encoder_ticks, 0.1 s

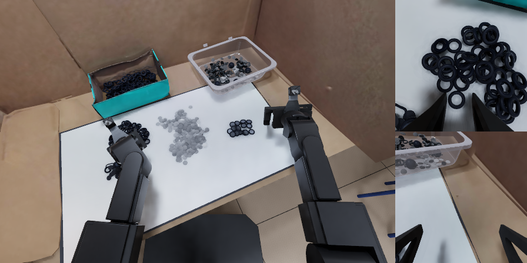R joints -5 8 -1 -86 0 0 34, 604 -279 77, 84 -10 -53, -3 -99 14, 99. L joints -1 0 -5 92 -1 45 -57, 482 274 20, 44 36 -82, 64 -77 0, 33. Torso joints 40. Base. Camera 216 23 590, 50 0 -87, 0 -100 0
1990,2144,2036,1068,2047,2049,2431,99,2035,2047,1989,3098,2036,2560,1402,33,40,0,0,2048

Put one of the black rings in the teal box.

1990,2144,2036,1068,2047,2049,2431,99,2035,2047,1989,3093,2039,2560,1407,33,40,0,0,2048
